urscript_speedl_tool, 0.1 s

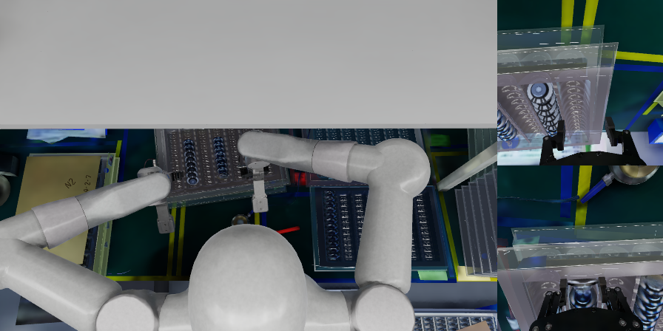R 8 1142 374, -1 100 6, -99 0 -16, 39. L -255 1096 357, -6 91 40, -99 0 -14, 52. Camera 1222, -1 94 33, 100 1 0

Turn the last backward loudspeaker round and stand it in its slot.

speedl(in_tool([-0.016, -0.004, -0.082, -0.15, -0.45, 0.04]), a=5) # right
rq_move(168) # right
speedl(in_tool([0.000, 0.000, 0.000, 0.00, 0.00, 0.00]), a=5) # left
rq_move(67) # left
